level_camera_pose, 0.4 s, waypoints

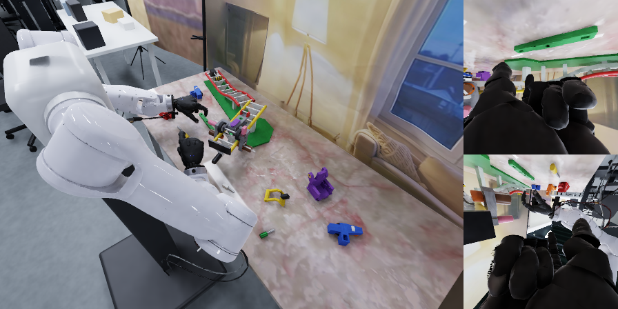R -193 619 615, -65 36 67, -32 66 -67, 38, tips -21 -126 181, -18 -177 185, -18 -134 104, -4 -136 98, 14 -135 95. L -149 688 851, 61 59 -53, 75 -20 63, 35, tips 5 130 197, 7 176 185, 1 131 108, 14 131 99, 30 132 94. Camera 773, 0 75 66, 100 0 0
R452655404435536567468566433038t500500500i500500500m500500500r500500500l500500500 L463672463561559447575480563035t500500500i500500500m500500500r500500500l500500500

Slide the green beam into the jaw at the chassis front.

R452655404435536567468566433041 L459676485530589466584492553037
